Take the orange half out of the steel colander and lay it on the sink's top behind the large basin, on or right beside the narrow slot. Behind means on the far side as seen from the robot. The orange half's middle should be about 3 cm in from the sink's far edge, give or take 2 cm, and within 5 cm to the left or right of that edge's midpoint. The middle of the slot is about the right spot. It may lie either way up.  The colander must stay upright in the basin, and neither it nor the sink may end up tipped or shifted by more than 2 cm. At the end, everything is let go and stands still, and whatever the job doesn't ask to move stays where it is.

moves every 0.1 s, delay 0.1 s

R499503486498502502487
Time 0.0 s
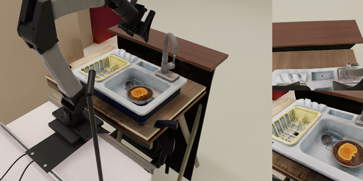C537 R507610477548571552570503429073

R498506472497504504487
R496511453495507507495
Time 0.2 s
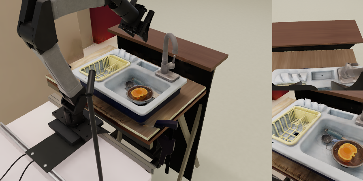C537 R507610475549571551569503428060

R494517443494507508505
R491527440492506511500
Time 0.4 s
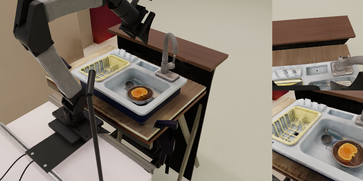C537 R507609467551573547565504424061

R489535440491505513500
R489540444491504513500
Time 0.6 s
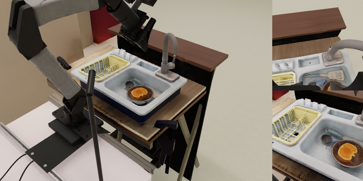C537 R507611456550576541560504420061

R488542447492504513500
R488544458493502512500
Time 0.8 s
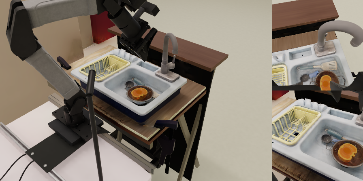C537 R506615446548580535555503416061

R488545466494501511500
R489542479495500510500
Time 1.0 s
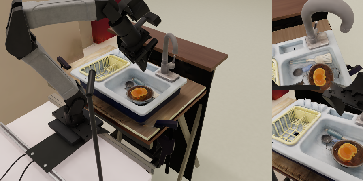C537 R505621439546584530551503414061

R491538487496500509500
R493527495498499506500
